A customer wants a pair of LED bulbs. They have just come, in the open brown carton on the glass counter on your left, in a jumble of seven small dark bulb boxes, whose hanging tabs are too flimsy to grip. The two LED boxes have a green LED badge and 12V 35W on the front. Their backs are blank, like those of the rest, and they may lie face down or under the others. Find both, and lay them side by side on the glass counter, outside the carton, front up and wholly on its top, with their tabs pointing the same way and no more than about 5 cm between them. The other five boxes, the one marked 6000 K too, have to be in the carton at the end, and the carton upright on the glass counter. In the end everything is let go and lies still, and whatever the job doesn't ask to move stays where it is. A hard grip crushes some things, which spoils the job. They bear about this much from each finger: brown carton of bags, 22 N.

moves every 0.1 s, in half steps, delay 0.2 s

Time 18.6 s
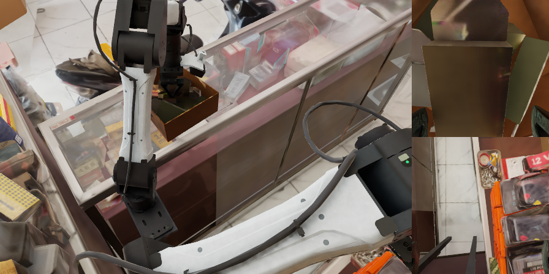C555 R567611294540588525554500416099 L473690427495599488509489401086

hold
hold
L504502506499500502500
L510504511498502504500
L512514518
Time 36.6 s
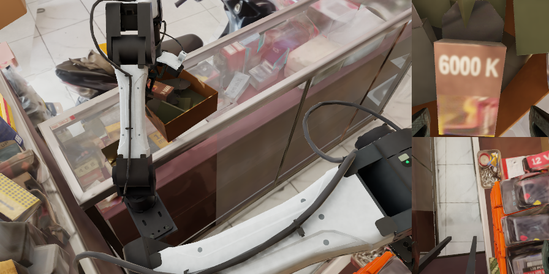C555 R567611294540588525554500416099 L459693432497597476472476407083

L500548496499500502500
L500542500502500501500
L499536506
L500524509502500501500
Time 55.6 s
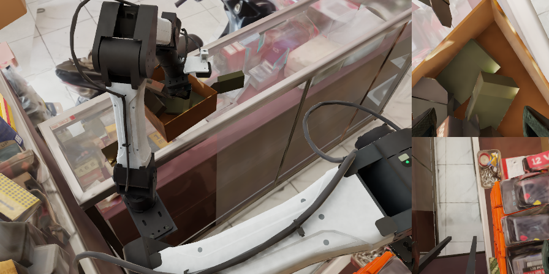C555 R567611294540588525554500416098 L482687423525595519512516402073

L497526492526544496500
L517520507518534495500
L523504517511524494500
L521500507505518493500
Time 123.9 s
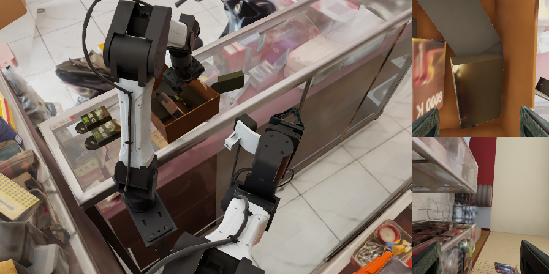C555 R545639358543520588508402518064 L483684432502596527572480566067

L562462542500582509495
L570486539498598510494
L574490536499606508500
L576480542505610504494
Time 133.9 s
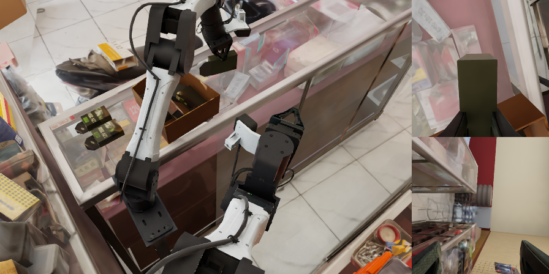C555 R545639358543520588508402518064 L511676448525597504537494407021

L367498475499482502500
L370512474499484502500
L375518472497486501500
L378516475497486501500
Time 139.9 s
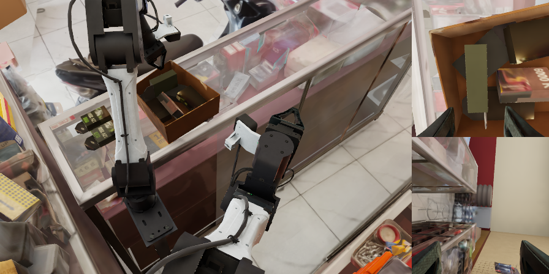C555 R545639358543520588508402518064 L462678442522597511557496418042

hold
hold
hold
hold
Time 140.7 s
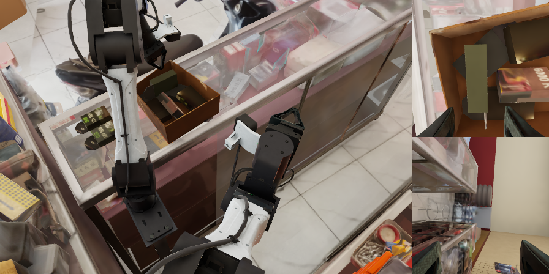C555 R545639358543520588508402518064 L462678442522597511557496418042

done
